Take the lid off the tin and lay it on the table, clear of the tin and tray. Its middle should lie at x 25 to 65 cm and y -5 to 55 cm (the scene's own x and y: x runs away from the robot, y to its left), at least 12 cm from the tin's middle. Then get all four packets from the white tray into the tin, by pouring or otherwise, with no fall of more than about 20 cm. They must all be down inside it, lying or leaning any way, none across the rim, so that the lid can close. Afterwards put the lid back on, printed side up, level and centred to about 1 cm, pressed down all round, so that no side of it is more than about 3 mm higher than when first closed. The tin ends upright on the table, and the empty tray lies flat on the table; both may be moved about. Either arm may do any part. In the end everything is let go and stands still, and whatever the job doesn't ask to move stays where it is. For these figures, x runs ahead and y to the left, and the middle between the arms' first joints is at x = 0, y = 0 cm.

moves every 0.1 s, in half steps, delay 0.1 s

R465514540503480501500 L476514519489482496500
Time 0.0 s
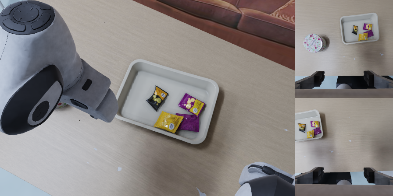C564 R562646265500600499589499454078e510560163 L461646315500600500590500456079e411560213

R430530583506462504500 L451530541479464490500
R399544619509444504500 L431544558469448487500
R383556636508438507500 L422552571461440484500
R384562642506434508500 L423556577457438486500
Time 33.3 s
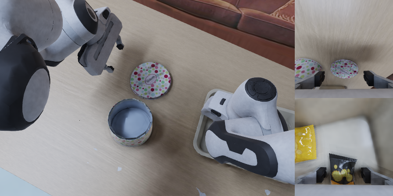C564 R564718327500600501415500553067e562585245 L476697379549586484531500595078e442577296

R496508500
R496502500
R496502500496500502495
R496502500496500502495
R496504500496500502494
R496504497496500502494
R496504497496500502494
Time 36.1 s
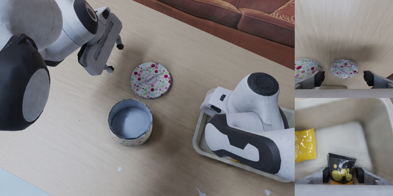C564 R561714329496600499416497555047e562584243 L476697379549586484531500595078e442577296

R437376483500540491500
R418410475499556489500
R402442471497568490500
R394460473497574490500
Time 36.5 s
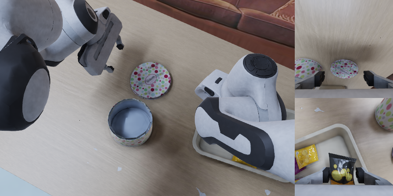C564 R551698330495600500429497570047e555575238 L476697379549586484531500595078e442577296

R392466477498576492500
R395468479500578491500
R399466482502578490500
R402466485502578490500
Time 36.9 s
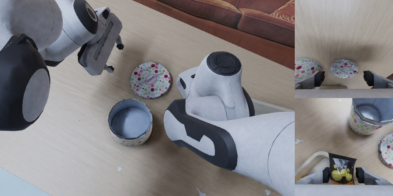C564 R532697329495600498459500591047e546572239 L476697379549586484531500595078e442577296

R403464486504578489500
R402464489504578489500
R402464489504578489500
R402464492504580491500
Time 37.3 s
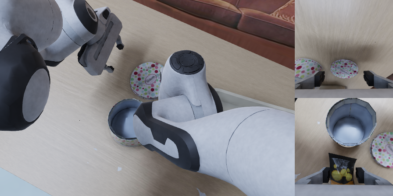C564 R514696328496600498496502600047e538571241 L476697379549586484531500595078e442577296

R402462494504580491500
R403462495504580491500
R408474500504556491500
R414488503505534493500
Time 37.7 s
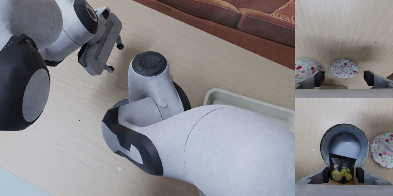C564 R495694326496600498533503594047e530570242 L476697379549586484531500595078e442577296

R448508508504518494500
R479530515504512494500
R505544518504508494500
R514552518506506495500
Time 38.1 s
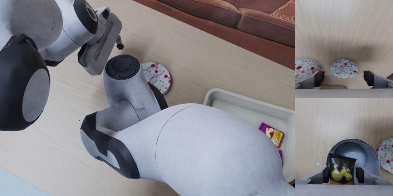C564 R485697325497600497542503591047e525572244 L476697379549586484531500595078e442577296

R512534519509504495514
R506514520509502495509
R505500518509502495500
R502490517511502495500
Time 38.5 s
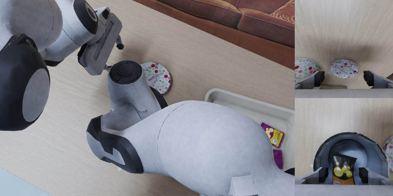C564 R486704325498600496543505590057e525576248 L476697379549586484531500595078e442577296

R504486516511502495500
R504486516511502495500
R505486515512502496500
R506486517512502496500
R506486517512502496500
R505486515511502495500
R505486515509502495500
R505486515509502495500
R505486515509502495500
R505486515509502495500
R507486514509502495500
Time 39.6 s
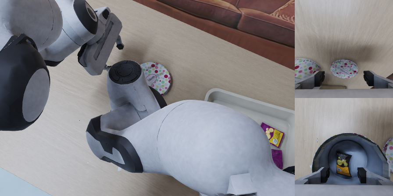C564 R486704326498600496543504590054e525576248 L476697379549586484531500595078e442577296

R505488511509502495500
R504488507507502496500
R504490503505502497500
R504490503505500497500
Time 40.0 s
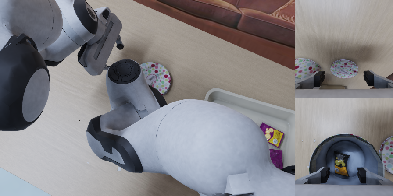C564 R486704327499600498543502590054e525576249 L476697379549586484531500595078e442577296

R504490503
R504490503
R504490503
R504490503
R503490501
R504490498
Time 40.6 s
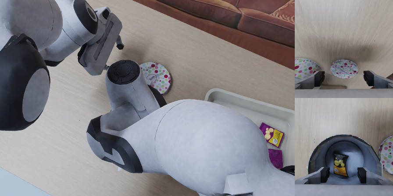C564 R486704328499600499543501590054e524576248 L476697379549586484531500595078e442577296

R503492496
R502494495
R504496494
R503498492
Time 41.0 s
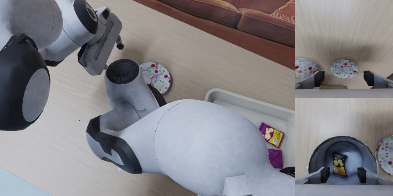C564 R486702328500600500543500590054e524575248 L476697379549586484531500595078e442577296

R503500492
R503500492
R503500492
R503456492
R503414492
R532412484
R562428471
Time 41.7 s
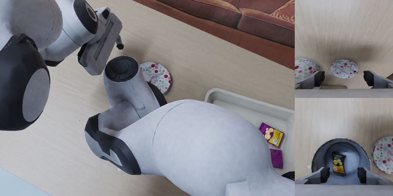C564 R486697329500600503544498590054e524573245 L476697379549586484531500595078e442577296

R611462454494498501524
R645492442493496504524
R665508436493494504511
R669512439496494505500
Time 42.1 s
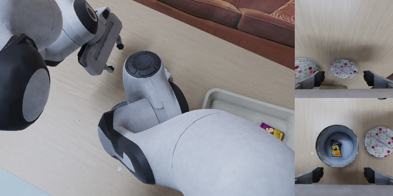C564 R502691326502600502544497590079e527567237 L476697379549586484531500595078e442577296

R665510441498494505500
R660508443498492505500
R658508444500492504500
R656506445500492504500
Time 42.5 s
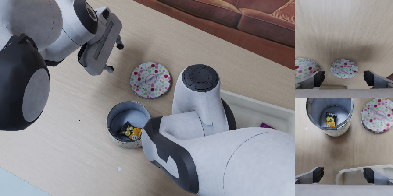C564 R529693318502600500543499590077e534564232 L476697379549586484531500595078e442577296

R655508448500492504500
R655508448500492504500
R654514451501492506500
R655520452501492506500
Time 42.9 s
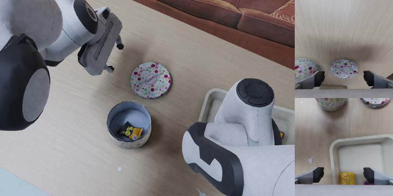C564 R554694311502600500542499591077e541564228 L476697379549586484531500595078e442577296

R622544462501494506500
R588568475501494506500
R542564490501494506500
R513552500501494506500
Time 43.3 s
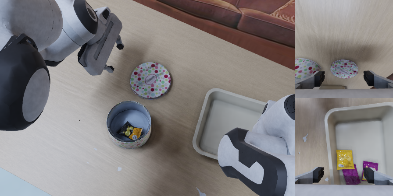C564 R574698304502600500541499591077e547565227 L476697379549586484531500595078e442577296

R502532508500494504500
R504516512500494504500
R505510511499494503500
R505510511499494503500
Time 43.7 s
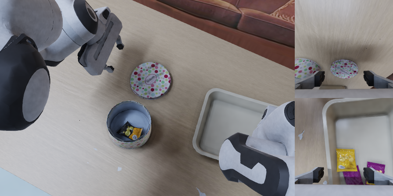C564 R574702303501600500541499591077e549567229 L476697379549586484531500595078e442577296

R505512509499494503500
R505512509499494503500
R505512509499494503500
R505512509500494504500
R505512509500494504500
R504512507
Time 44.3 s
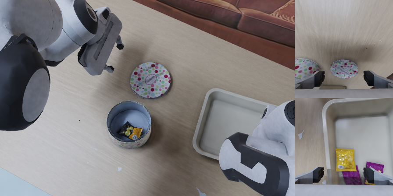C564 R575702304501600501540499592077e549567229 L476697379549586484531500595078e442577296

R503510505
R503510505
R503508505
R503508505
R503508505
R503510505
R503510505
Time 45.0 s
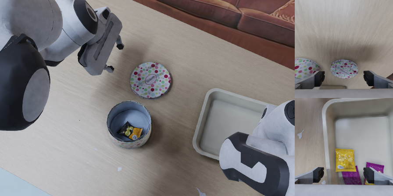C564 R575702304501600501539499592078e549567230 L476697379549586484531500595078e442577296

R503508505
R501506506
R500506504
R500506504
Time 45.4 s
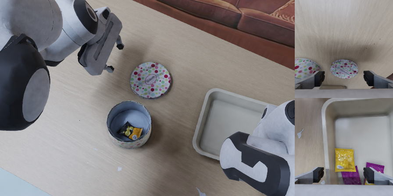C564 R575703304501600500539499592078e550568230 L476697379549586484531500595078e442577296

R500506504
R500506504
R506522529499496503500
R509538554499490503500
R514548567499488503500
R509556554499490503500
R504558534498494501500
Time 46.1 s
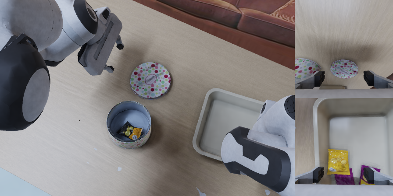C564 R576706310500600501536499593078e553571234 L476697379549586484531500595078e442577296

R502552517
R501544511
R502536508
R502532508
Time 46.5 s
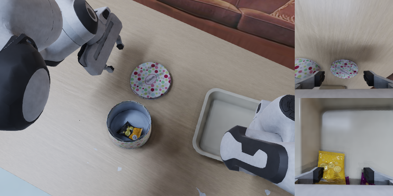C564 R576713312499600501534500594078e556576239 L476697379549586484531500595078e442577296

R503524510
R504522512
R506522521
R509522531
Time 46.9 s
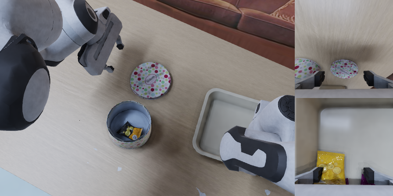C564 R577714313499600501533500594078e556577240 L476697379549586484531500595078e442577296

R513524538
R512524541
R509494531
R505464518
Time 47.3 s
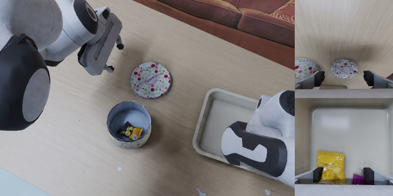C564 R578714317500600503533497594078e557578241 L476697379549586484531500595078e442577296

R492448484494502501500
R479436455494502501500
R479446450495502503500
R483458453
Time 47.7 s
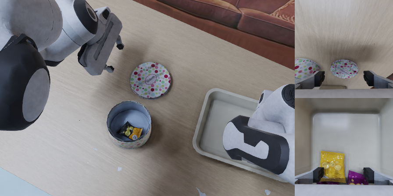C564 R579709318500600503533497594078e556577240 L476697379549586484531500595078e442577296

R485472463
R488482472
R489488479
R490488480
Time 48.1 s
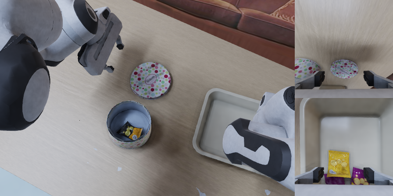C564 R578706315500600502533498594078e554573237 L476697379549586484531500595078e442577296

R491488482
R493488481
R494488483
R494488483
R492488484
R492488484
R492488484
R492488484
R492488484
R493488486
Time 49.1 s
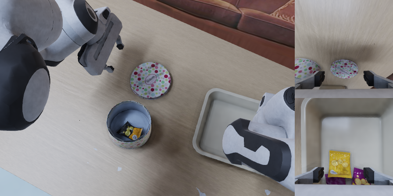C564 R577706315500600502534498594078e554573236 L476697379549586484531500595078e442577296

R496488488
R498492492
R500496496
hold
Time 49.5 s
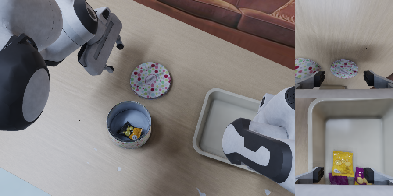C564 R577705313499600501534500594078e553572235 L476697379549586484531500595078e442577296

hold
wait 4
R505526504500506500495
R508544507500510500495
R509554509500512500500
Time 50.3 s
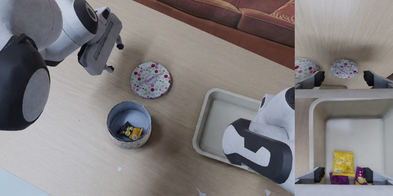C564 R577705312499600500534500594072e554572235 L476697379549586484531500595078e442577296

R508560512502510499500
R507560519504508498500
R506554521504506495500
R506548524504504495500
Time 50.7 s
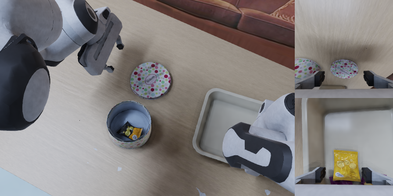C564 R577711311497600499537502593071e556575237 L476697379549586484531500595078e442577296

R506542524504504494500
R507538523504504494500
R508536521504504494500
R508536521505502493500
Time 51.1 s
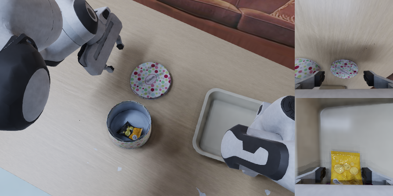C564 R577715311497600498538503593071e557577240 L476697379549586484531500595078e442577296

R507536519505502493500
R507532519504502494500
R506526520504502494500
R506520521504502494500
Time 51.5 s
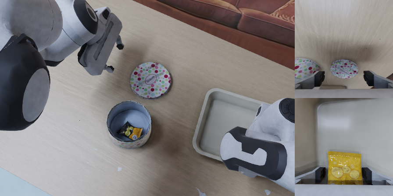C564 R577717311497600498537503593071e557578241 L476697379549586484531500595078e442577296

R506518520504502494500
R507518519504504494500
R506518517504504494500
R506518517504502494500
R506518517504502494500
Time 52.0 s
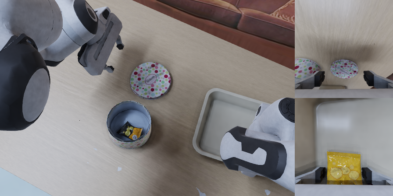C564 R577718311497600499538502593071e557579241 L476697379549586484531500595078e442577296

R506518517504502494500
R506518517504502494500
R506518517504502494500
R506518517504502494500
R504518516
R502516513
R502516508
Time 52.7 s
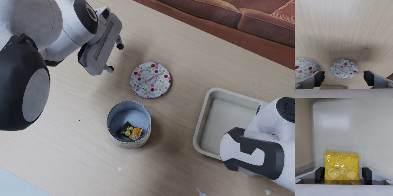C564 R577718313499600500538501593071e557579242 L476697379549586484531500595078e442577296

R501516506
R500510504
R500502504
R500502504502502499495
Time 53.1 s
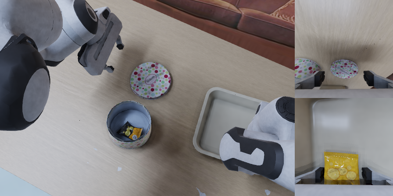C564 R577718313500600500538500592071e557579242 L476697379549586484531500595078e442577296

R502502504502502499495
R502502504502502499494
R502502504500500500494
R501502502500500500495
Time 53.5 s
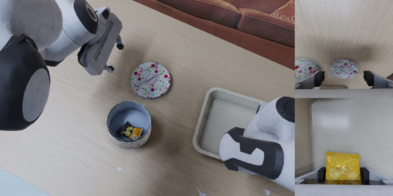C564 R577718313500600500538500592062e557579242 L476697379549586484531500595078e442577296

R501502502500500500494
R501502502500500500494
R501502502500500500495
R501502502500500500495
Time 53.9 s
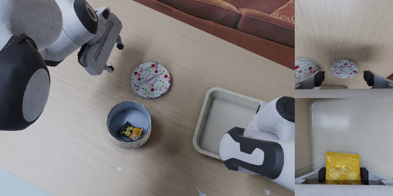C564 R578718313500600500538500592060e557579242 L476697379549586484531500595078e442577296

R501502502500500500507
hold
hold
hold
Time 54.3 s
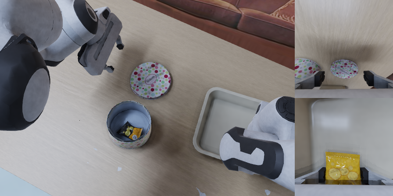C564 R578718313500600500538500592060e557579242 L476697379549586484531500595078e442577296

R498452501
R498400501
R468364503
R437340500
R389366498498502501500
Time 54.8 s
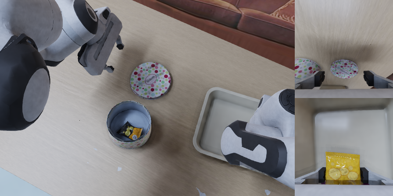C564 R577709317500600502538499592060e555576239 L476697379549586484531500595078e442577296

R351404490
R331442485496506502500
R324464484494506501500
R329472486494506501500
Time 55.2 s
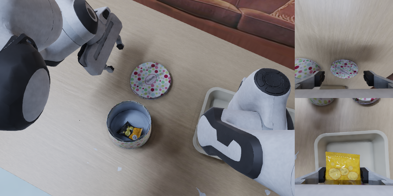C564 R556697321500600503539497592060e545568235 L476697379549586484531500595078e442577296

R335472490494506501500
R340468494496506500500
R343468495495506498500
R344466498496506497500
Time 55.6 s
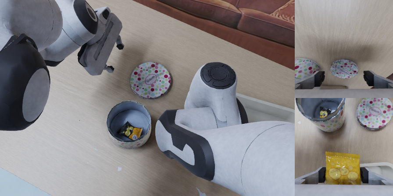C564 R529696324498600502540499591060e537568236 L476697379549586484531500595078e442577296

R344466503496506497500
R347468508496504497500
R348470510495504496500
R369490511495504496500
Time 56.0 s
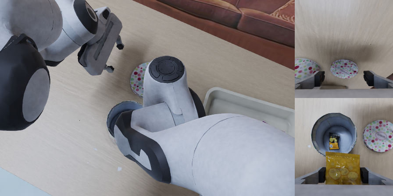C564 R504692326498600503543498590060e529568238 L476697379549586484531500595078e442577296

R387508512495502498500
R433532509
R471550510495502498500
R498556505
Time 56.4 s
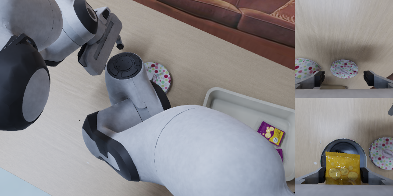C564 R486694327498600502543499590060e524571242 L476697379549586484531500595078e442577296

R506556504
R504536503499500498514
R499516503502500499509
R496500502
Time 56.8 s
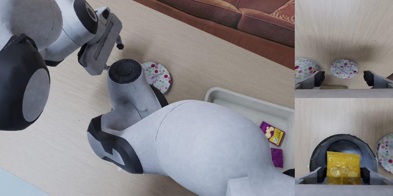C564 R487703328499600500544501590069e524575248 L476697379549586484531500595078e442577296

R496490502
R497488499
R497488499
R499490498
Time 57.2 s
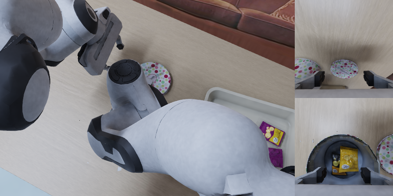C564 R487703328499600500544501590067e524576248 L476697379549586484531500595078e442577296

R499490498
R501490497
R501490497
R501490497
R501490497
R499490498
R501490497
R501490497
R501490497
R503490496
R503490496
R503490496
R503490496
R500490496
R502490495
R502492495
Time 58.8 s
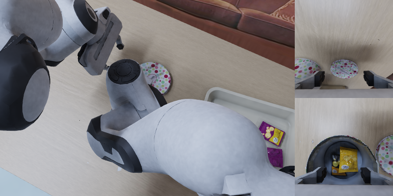C564 R486703329499600501544500590067e524576248 L476697379549586484531500595078e442577296

R502492495
R502494495
R502494495
R504494494
R504494494
R504494494
R502494495
R502494495
R502494495
R501496493
R503496492
R503498492
R503498492
R503498492
R503456492
R503414492
